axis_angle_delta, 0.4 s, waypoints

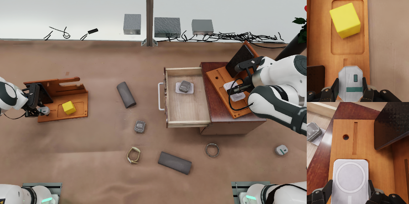R 456 -398 262, 32 12 -94, 35 -94 0, 66. L 445 582 67, 3 -24 -97, -99 -13 0, 44. Camera 14 7 1021, 45 -3 -89, -1 -100 2

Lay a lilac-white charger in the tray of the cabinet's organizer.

right position: 0.0 0.1 -0.1; rotation: -0.12 0.02 0.99 0.7; gripper: 2.6
left position: -0.2 0.0 -0.2; rotation: 0.91 0.29 -0.31 0.1; gripper: 0.4
